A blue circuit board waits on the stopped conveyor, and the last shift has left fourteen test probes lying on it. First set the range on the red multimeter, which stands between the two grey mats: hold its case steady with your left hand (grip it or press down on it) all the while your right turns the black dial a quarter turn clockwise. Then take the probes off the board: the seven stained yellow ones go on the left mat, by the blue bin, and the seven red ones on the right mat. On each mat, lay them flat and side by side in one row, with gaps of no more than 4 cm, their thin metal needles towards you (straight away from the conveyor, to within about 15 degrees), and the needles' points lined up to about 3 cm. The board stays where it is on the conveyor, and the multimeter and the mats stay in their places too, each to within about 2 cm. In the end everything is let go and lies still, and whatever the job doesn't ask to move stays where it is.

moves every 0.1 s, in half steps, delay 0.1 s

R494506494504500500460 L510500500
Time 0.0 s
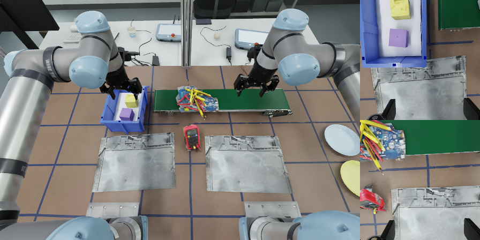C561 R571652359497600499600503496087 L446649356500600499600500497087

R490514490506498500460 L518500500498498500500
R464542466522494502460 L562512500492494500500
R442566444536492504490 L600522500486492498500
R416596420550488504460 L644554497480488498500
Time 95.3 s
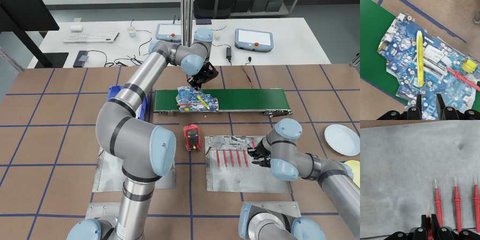C561 R593719313500600501400500505010 L525693407500600500417500444022

R510518480500488500490 L510498506
R504508490 L504498502
R502504496
hold
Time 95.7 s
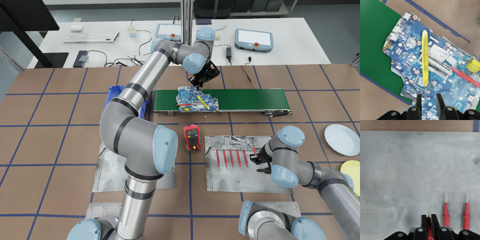C561 R594721311500600501400500500010 L526693408500600500417500444022

hold
hold
hold
hold
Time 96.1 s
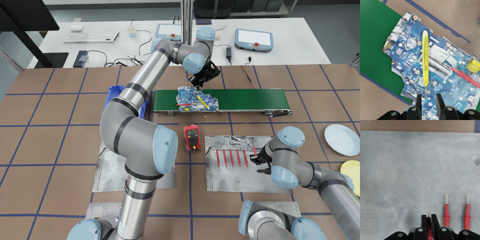C561 R595721310500600501400500500010 L526693408500600500418500443022

hold
R500514498 L506500492
R500528496 L512500484
R500552494 L526512464
R502572492502500500490 L538520448
R502568492 L540548444
R500556494 L540572444
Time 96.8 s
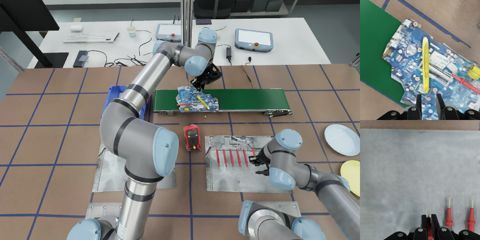C561 R595727310500600502400500500010 L529695403500600499418499443022

R500536496 L528590458
R500522498 L520602472
R500512498 L510596484
R500506498 L506588492
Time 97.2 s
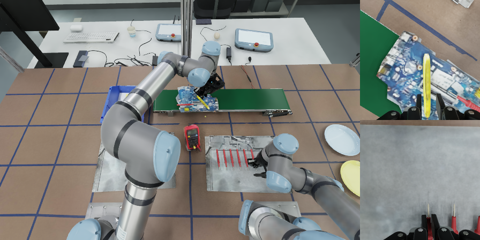C561 R595731310500600503400500500010 L532705399500600500418500443022

R500504498500500500514 L502570496
R500504498500500500512 L500550498
R500502500500500500512 L500532498
R500498500500500500512 L500518500
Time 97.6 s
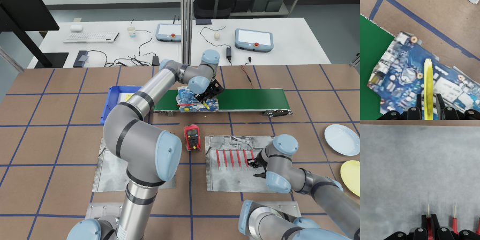C561 R595732309500600503400500500012 L533714398500600500418500443022

R500462502498500500510 L500510500
R500424504 L500506500
R500368530 L500504500500500500478
R498322552496500500500 L500504500500500500478
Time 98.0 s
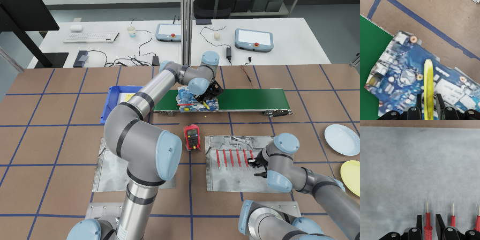C561 R595729310500600502400500500021 L533715398500600500418500443022

R498304578 L500502500500500500478
R498296594 L500500500
R498328582 L500472500500500500488
R498362566 L500446500500500500491
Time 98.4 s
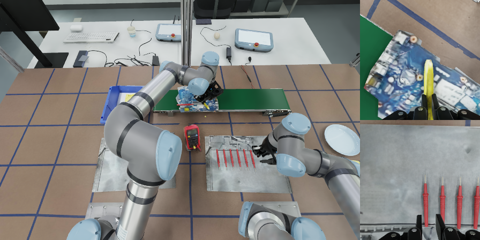C561 R595707318500600501400500500022 L533715398500600500418500443009

R498408542 L496406498500498500491
R498444524 L494370496502498498491
R486468522498508500500 L466368478502480498491
R474484526498516500500 L438378458502464498491
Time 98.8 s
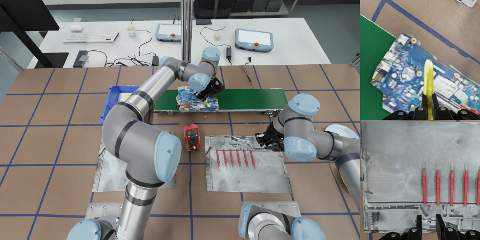C561 R595694324500600501400500500022 L532707398500600499418499443009

R436492554498538500500 L392410429500432500491
R402494582500558500500 L354442403500404500491
R367496613500576500500 L325466385500384500491
R341498635500588500500 L309480373500370500491
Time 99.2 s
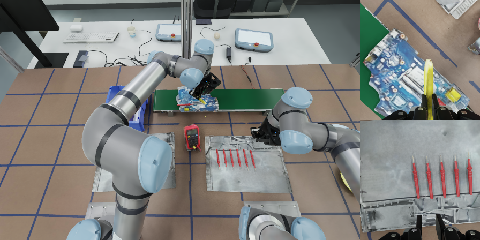C561 R589693330500600500401500513022 L521696391500600499434500425009

R323498647500596500500 L301490367500362500491
R313500655500600500500 L297494363500358500491
R309500657500602500500 L295496361500358500491
R307500659500602500500 L293496361502356500491
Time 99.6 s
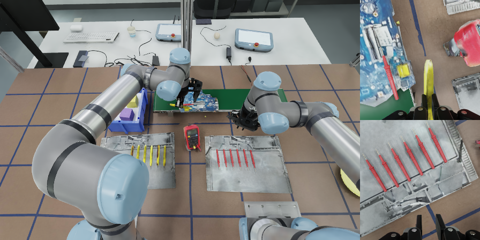C561 R569693347500600500413500550022 L498694375500600499485499401009

R305500659500602500500 L293498359502356500491
R305500657500602500500 L295498359502356500491
R305502657500602500500 L295502359500356500491
R305502657500602500500 L297504361500356500491
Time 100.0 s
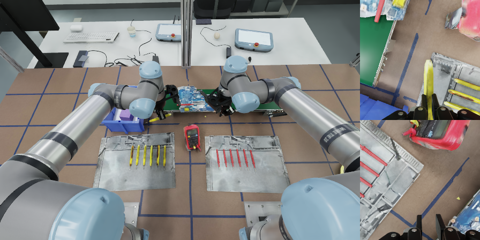C561 R546693367500600500442500582022 L472694359500600500544500410009

R315502649500598500500 L297536361500356500491
R323500641500594500500 L297566361500358500491
R355500615500574500500 L309612369500366500491
R382500591500556498500 L321648375500374500491
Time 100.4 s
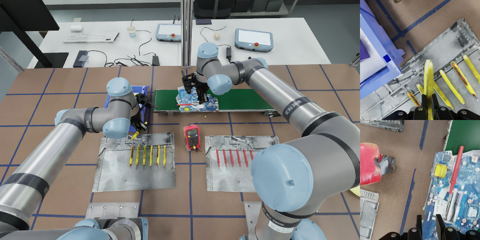C561 R524693385500600500480500598022 L447698342500600500587500451009

R422500560500536498500 L358650399500402500491
R452500536500520498500 L390640421500428500491
R474498520500510500500 L430600448500456500491
R486498508 L458566468500476500491
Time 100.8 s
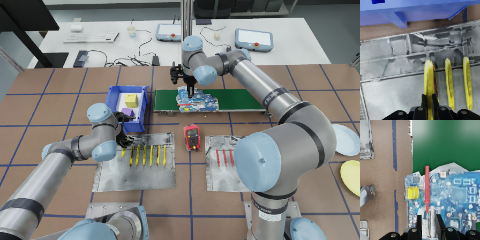C561 R513693394500600500498500600022 L429715329500600500600500493009

R492498504 L478538482500488500491
R496498500 L488518492502494500491
L494508496
L496504498
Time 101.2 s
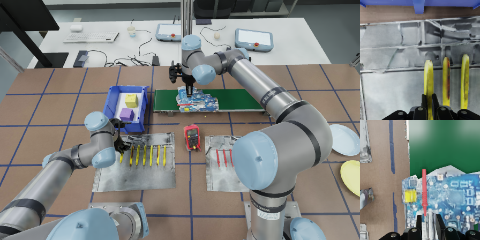C561 R512693395500600500499500600022 L425721326501600500600499500009

hold
hold
hold
hold
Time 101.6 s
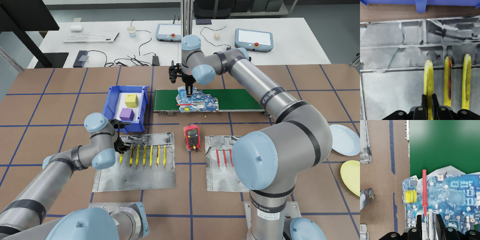C561 R512693395500600500500500600022 L425722326501600500600499501009

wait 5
R496516502 L500514502
R494532502 L500528504
R490574500 L500550506
R486612500 L500570504
R488626498 L500566502
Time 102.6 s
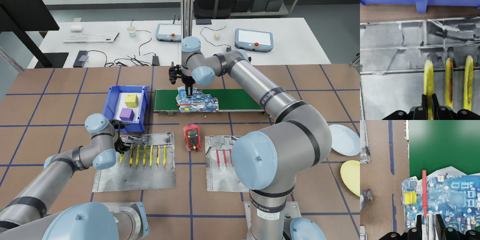C561 R511696395500600500499500600022 L424724327500600501600500501009

R490626498 L500556500
R494600498 L500538498
R496574498 L500524498
R498548498 L500514498
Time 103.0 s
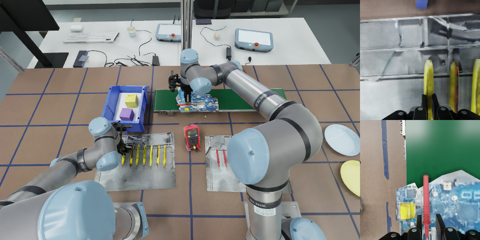C561 R510710395500600500499500600022 L424731327500600501600500501009

R498530498 L500508498
R500518498 L500504498500500500514
R500512500 L500504498500500500513
R500510500500500498478 L500502498500500500513
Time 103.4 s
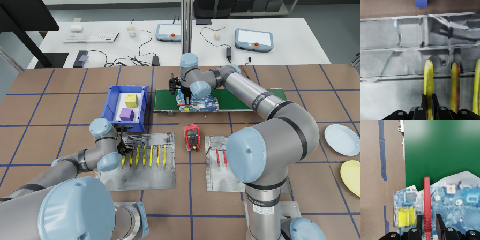C561 R510714395500600500499500600022 L424732327500600501600500501009

R500508500500500498478 L500498500500500500513
R500504500500500500478 L500462500500500500508
L500426500
R500472500500500500487 L508366504500500502540
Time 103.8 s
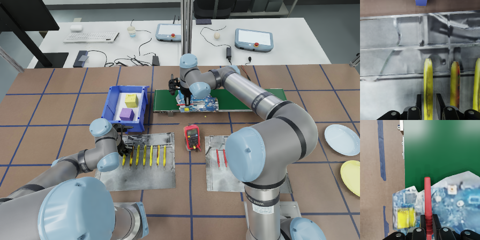C561 R510715395500600500499500600012 L425731327501600500600499501022

R500446498500500500488 L514322506500500502540
R502406496500500500488 L550302514500500502540
R504370496500502500488 L582294518500500500540
R532370474500514500490 L618318525500500500540
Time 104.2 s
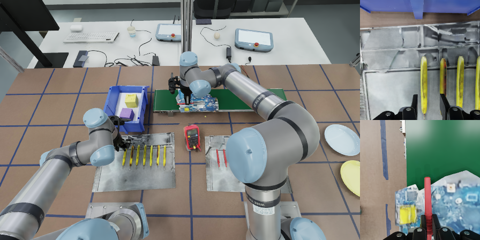C561 R510709395501600500499500600012 L428710328500600500600500501046

R558380454500524500490 L642342529500500500540
R602412420502546500490 L638376527500500500527
R637442391502564500490 L628402525500500500526
R663464369502578500490 L594430518500500500519
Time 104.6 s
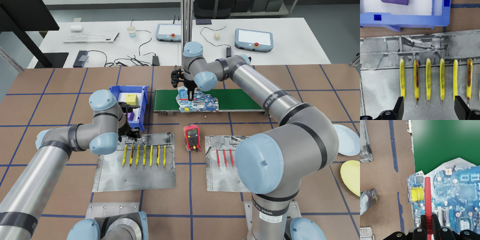C561 R516697390501600499509500600012 L442694331500600500600500500075

R677478357502586500490 L564448514500500500506
R685488349502592502490 L538466508
R689492345502594502490 L520478504
R691494343502596502490 L510488502
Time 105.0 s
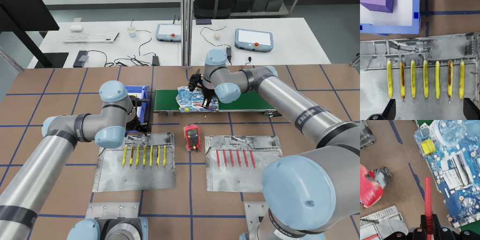C561 R537694373501600500542500591012 L451687333500600500600500500087

R691496341502596500490 L504492502
R691510341502596500490 L502494500
R689522341502596500490 L502496500
R691558343502596500490
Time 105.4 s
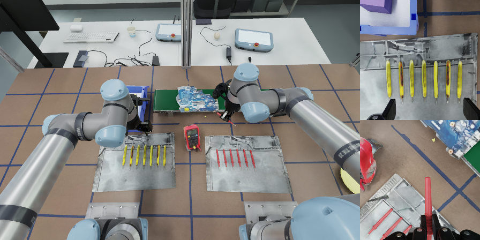C561 R560694354500600500575500567012 L452686333500600500600500500087

R689590343502596500490
R685618345502594500490
R681636349502592502490
R655630369502578502490
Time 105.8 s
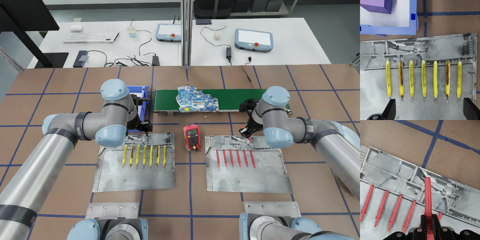C561 R584704336501600500595499532012 L452686333500600500600500500087

R629616387502564502490
R590584420500542500490
R558556448500526500490
R534530470500514500490
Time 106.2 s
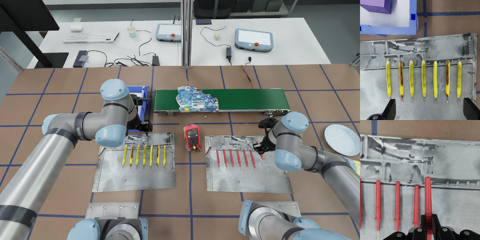C561 R600718322500600500600500505012 L452686333500600500600500500087

R518514486500506500490
R510506494
R504502498
hold
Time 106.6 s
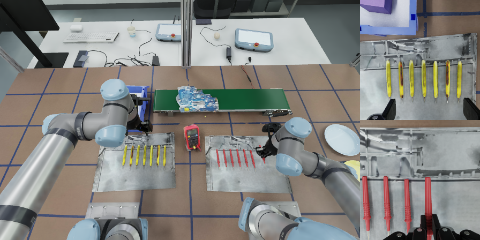C561 R603721319500600500600500500012 L452686333500600500600500500087

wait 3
R500512502
R502528502
R502552502502500500490
R502572502
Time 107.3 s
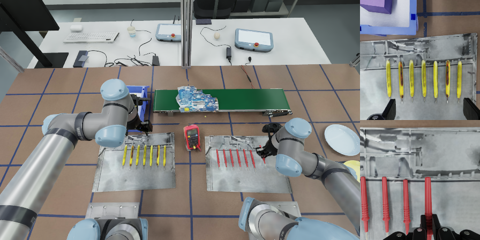C561 R604722319500600501600500500012 L452686333500600500600500500087

R502568502
R500556500
R500538500
R500522500
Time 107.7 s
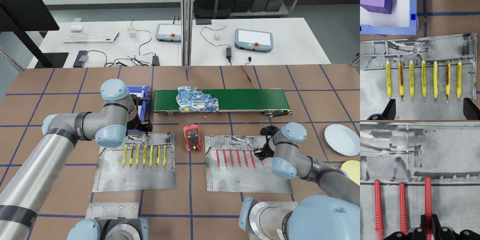C561 R604730320500600501600500500012 L452686333500600500600500500087

R500512500
R500506500
R500504498500500500514
R498504498500500500510
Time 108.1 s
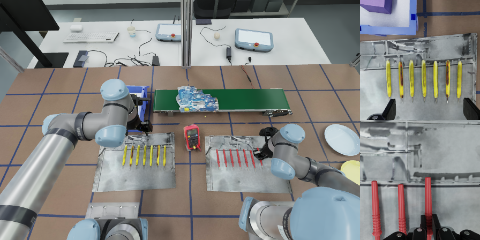C561 R604732320500600502600500500012 L452686333500600500600500500087

R498502498500500500510
R498498500500500500510
R500462500500500500508
R500426500
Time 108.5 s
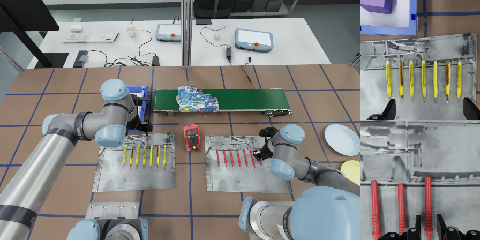C561 R604732319500600502600500500022 L452686333500600500600500500087

R492368512498500500540
R484322524498500500540
R450302542498500500540
R418296558498500500540
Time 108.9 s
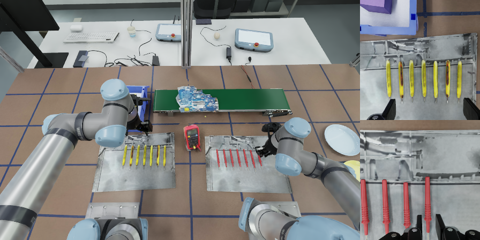C561 R603719321500600501600500501026 L452686333500600500600500500087

R384320563498500500540
R360344565500500500540
R362378557500500500528
R370404549500500500526
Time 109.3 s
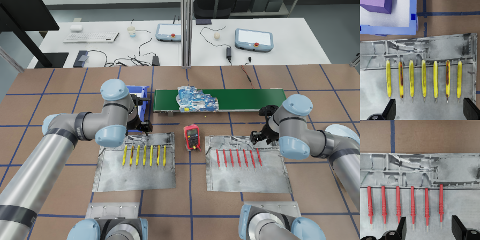C561 R591697329500600500600500501064 L452686333500600500600500500087

R402430534500500500520
R432448522500500500508
R458466512
R478478506
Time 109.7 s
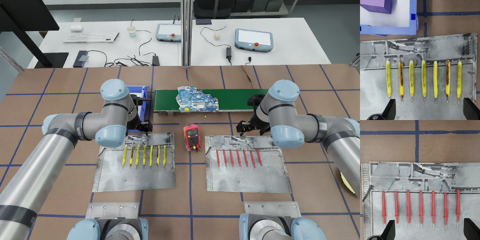C561 R578688333500600500600500501087 L452686333500600500600500500087

R488488504
R494492502
R498496502
hold
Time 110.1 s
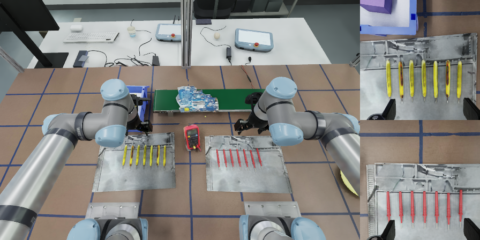C561 R576686334500600500600500501087 L452686333500600500600500500087

hold
hold
hold
hold
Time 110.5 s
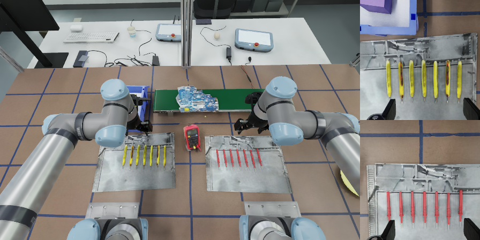C561 R576686334500600500600500501087 L452686333500600500600500500087

hold
hold
hold
hold
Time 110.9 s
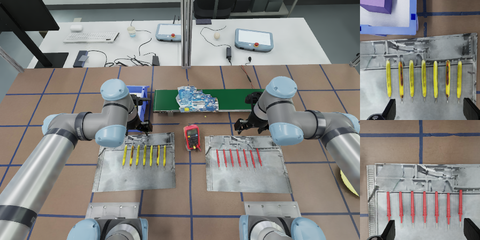C561 R576686334500600500600500501087 L452686333500600500600500500087

hold
hold
hold
hold
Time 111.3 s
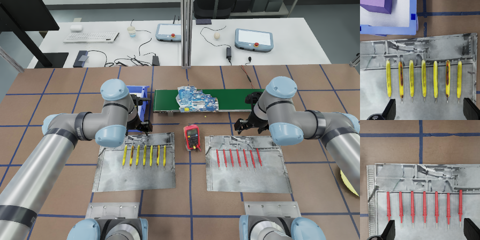C561 R576686334500600500600500501087 L452686333500600500600500500087

done
